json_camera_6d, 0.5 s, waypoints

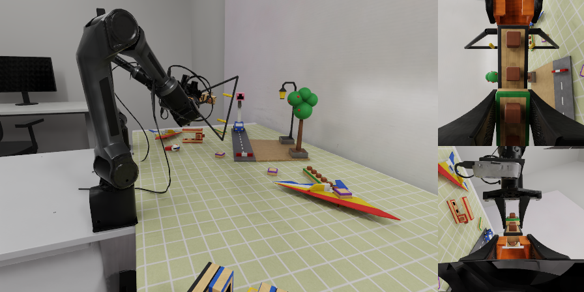R -96 -161 865, -4 -31 95, 22 -93 -30, 40. L -86 -192 962, 86 33 -39, -22 93 31, 31. Camera 319, 1 -96 -28
{"right": {"position": [-0.096, -0.161, 0.865], "rotation": [-0.974, -0.199, -0.105, 0.221, -0.928, -0.299], "gripper": 0.040}, "left": {"position": [-0.086, -0.192, 0.962], "rotation": [-0.463, 0.178, -0.868, -0.219, 0.926, 0.307], "gripper": 0.031}}

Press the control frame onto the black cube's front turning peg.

{"right": {"position": [-0.100, -0.165, 0.872], "rotation": [-0.975, -0.197, -0.104, 0.219, -0.929, -0.299], "gripper": 0.000}, "left": {"position": [-0.086, -0.192, 0.962], "rotation": [-0.464, 0.180, -0.867, -0.215, 0.927, 0.307], "gripper": 0.000}}
